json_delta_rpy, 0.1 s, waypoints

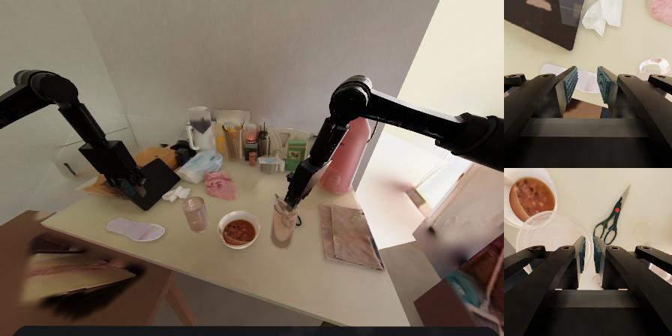R 487 -127 156, 24 12 -96, 66 -75 7, 11. L 546 420 168, 18 0 -98, 3 -100 0, 30. Base. Camera 103 0 547, 85 1 -53, 0 -100 -1

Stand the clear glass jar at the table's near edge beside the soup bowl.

{"right": {"position": {"x": -0.1, "y": 0.1, "z": -3.5}, "rotation": {"roll": 0.2, "pitch": 0.1, "yaw": 0.0}, "grip": 0.05}, "left": {"position": {"x": 0.4, "y": 0.8, "z": 0.2}, "rotation": {"roll": -0.1, "pitch": 0.0, "yaw": 0.2}, "grip": 0.37}, "base": {"forward": -0.1, "left": -0.1, "turn_left": -0.1}}
